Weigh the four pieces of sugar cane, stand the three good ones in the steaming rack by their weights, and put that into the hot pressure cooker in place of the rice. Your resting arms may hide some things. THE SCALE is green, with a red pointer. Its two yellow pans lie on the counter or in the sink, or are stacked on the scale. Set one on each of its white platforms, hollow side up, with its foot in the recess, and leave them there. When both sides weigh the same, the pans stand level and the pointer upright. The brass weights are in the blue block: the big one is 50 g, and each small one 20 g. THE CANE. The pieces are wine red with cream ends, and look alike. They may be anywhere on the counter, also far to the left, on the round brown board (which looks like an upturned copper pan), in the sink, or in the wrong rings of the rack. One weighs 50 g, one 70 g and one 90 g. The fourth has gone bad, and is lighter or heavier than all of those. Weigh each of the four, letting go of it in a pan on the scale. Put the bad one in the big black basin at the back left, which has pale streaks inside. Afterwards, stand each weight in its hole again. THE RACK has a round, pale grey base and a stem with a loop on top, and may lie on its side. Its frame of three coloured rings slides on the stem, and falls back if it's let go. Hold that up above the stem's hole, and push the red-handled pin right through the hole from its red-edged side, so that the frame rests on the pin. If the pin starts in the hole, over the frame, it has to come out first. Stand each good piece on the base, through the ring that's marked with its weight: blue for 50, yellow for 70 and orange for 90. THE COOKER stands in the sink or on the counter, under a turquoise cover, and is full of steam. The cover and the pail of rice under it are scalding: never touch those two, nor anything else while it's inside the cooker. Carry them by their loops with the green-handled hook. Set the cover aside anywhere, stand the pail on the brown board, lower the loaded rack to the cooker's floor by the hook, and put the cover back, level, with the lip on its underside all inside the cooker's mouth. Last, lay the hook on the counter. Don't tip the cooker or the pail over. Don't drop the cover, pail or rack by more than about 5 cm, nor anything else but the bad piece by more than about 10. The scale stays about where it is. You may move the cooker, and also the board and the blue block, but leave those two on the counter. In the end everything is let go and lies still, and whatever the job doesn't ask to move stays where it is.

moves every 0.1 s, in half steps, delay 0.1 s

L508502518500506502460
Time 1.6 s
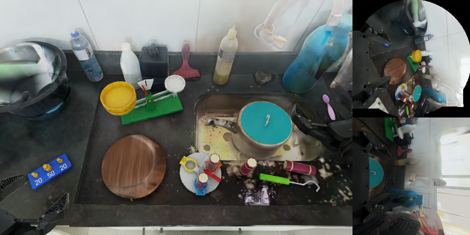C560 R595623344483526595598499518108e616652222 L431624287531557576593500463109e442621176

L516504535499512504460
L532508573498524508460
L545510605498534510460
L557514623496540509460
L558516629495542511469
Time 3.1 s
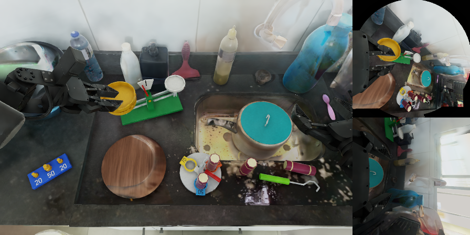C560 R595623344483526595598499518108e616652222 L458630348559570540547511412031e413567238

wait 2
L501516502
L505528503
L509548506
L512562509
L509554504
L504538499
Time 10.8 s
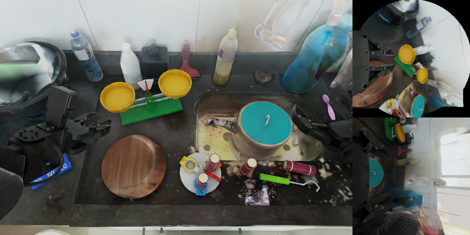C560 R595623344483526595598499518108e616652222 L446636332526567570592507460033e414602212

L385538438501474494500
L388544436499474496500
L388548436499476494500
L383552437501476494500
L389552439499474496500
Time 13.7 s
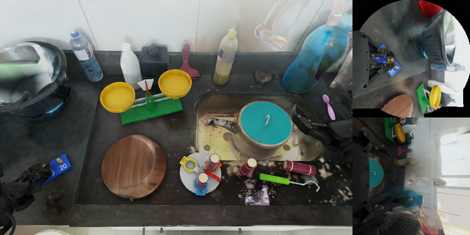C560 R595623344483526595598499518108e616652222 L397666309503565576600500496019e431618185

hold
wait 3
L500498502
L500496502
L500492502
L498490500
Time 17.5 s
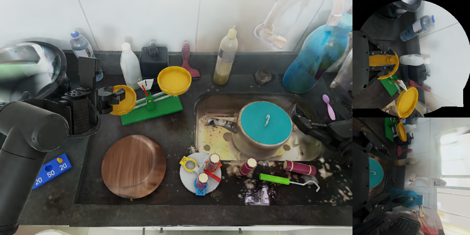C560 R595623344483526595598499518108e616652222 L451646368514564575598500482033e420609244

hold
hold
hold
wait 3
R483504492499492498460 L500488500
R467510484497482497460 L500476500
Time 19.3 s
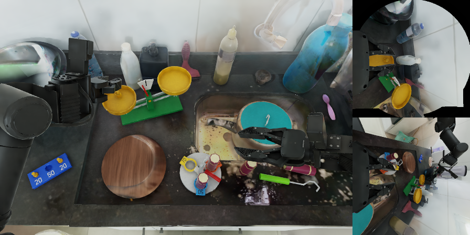C560 R541639316418550527530498595044e648631242 L451632367514564575598500482033e420605248

R424518467496458491500
R450510478497474495500
R477504492499488498500
R492500498
hold
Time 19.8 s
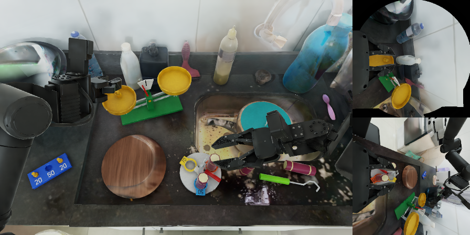C560 R527643309417556501502501600044e643627259 L451632367514564575598500482033e420605248

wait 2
R500514500
R500530500
R503556497
R503574495
R504564493
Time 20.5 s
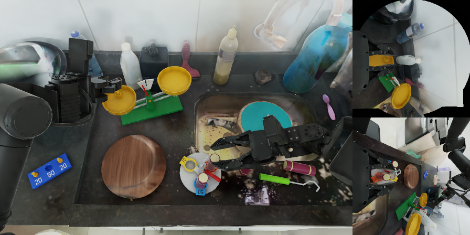C560 R527650310417555502502499600044e644628257 L451632367514564575598500482033e420605248

R504544493
R502520499500500500460
R500510498500500500460
R500504498500500500467
R502504499500500500469
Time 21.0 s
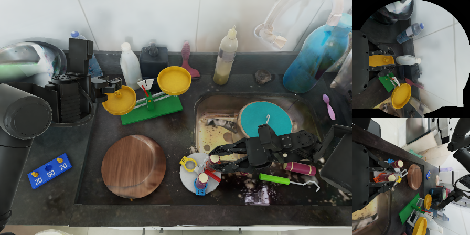C560 R527657309417556501502500600031e644629254 L451632367514564575598500482033e420605248

R502504499498500500469
R502504499499500498469
hold
hold
hold
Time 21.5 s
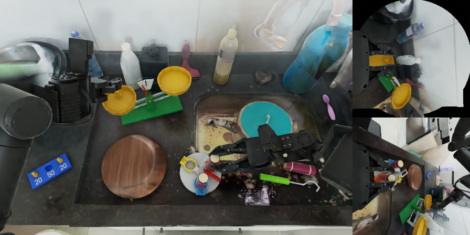C560 R527657309417556501501500600031e644629254 L451632367514564575598500482033e420605248

hold
R500500500
R500498500
R500494500
R500492500
R498486501
R497482503
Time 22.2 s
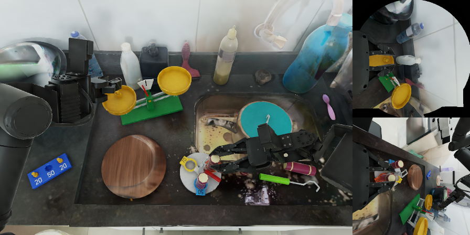C560 R527657309418557501502501600031e644629254 L451632367514564575598500482033e420605248

R497478503
R495476503
R495470505
R495464505
R495432505
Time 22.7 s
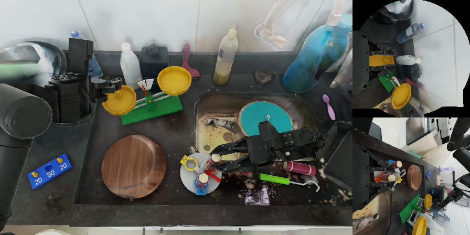C560 R527654309418557501502502600032e643628256 L451632367514564575598500482033e420605248

R495406505
R488382526507506504490
R480376540505510503490
R469368560507516506490
R463364578507520504490
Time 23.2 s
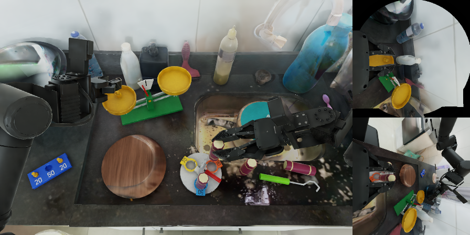C560 R526632314419558505508503600031e636624268 L451632367514564575598500482033e420605248

R457366584505522503490
R454366588507524506490
R452384599505528503490
R454400616506534501490e444396563
R443438620503534503490
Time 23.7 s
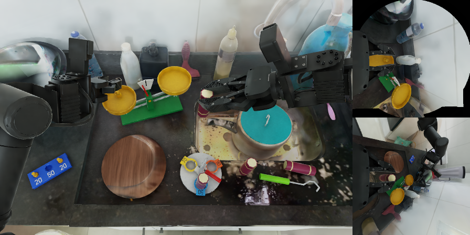C560 R516605337422557526532501595031e616609289 L451632367514564575598500482033e420605248

R438468623501536502490
R437510617500534502490
R437532610501532502490e440484508
R448562597500530500490e458494502
R456574582500526500490
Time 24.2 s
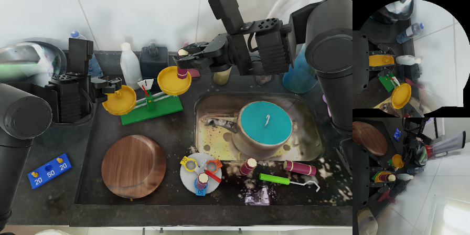C560 R502606368434556550560500580031e599600295 L451632367514564575598500482033e420605248

R475582545500514500490
R487588511
R498570501e525526492
R500548500e526512496
R503526505
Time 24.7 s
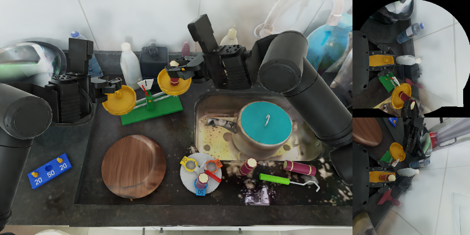C560 R497626376439557555567500574031e597605293 L451632367514564575598500482033e420605248

R500520502
R500510502501502502527
R498500501501502502527
R498492501501500502524e508494502
R498490501501500502510e507492504
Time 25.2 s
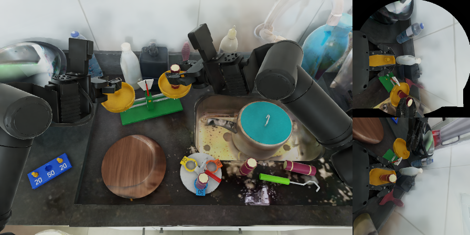C560 R498631376439557555567500574051e599607292 L451632367514564575598500482033e420605248

R501490506
R497488503
R496490501
R498494501
hold
